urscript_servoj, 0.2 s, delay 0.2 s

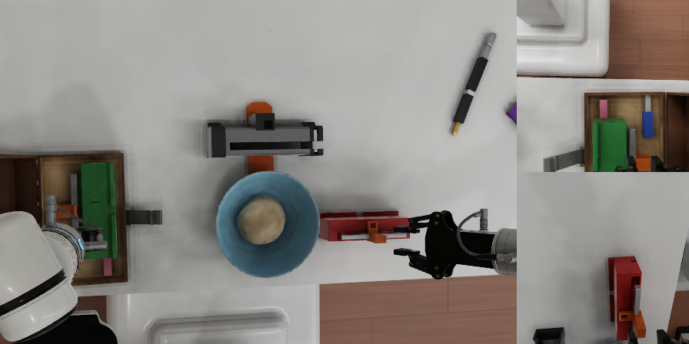R joints 46 60 -4 97 -38 14 81, 205 -176 113, -1 50 -87, -100 -2 0, 25. L joints -34 -70 156 102 -60 -56 116, 215 277 83, 0 -1 -100, -4 100 -1, 20. Camera 303 205 854, 0 -22 -98, 1 -98 22
servoj([0.7988, 1.0543, -0.0630, 1.7011, -0.6634, 0.2496, 1.4163]) # right
rq_move(145) # right
servoj([-0.6010, -1.2210, 2.7292, 1.7838, -1.0390, -0.9802, 2.0233]) # left
rq_move(169) # left

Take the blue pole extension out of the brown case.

rq_move(142) # right
servoj([-0.5360, -1.1750, 2.7462, 1.8470, -0.9860, -0.9568, 2.0071]) # left
rq_move(171) # left
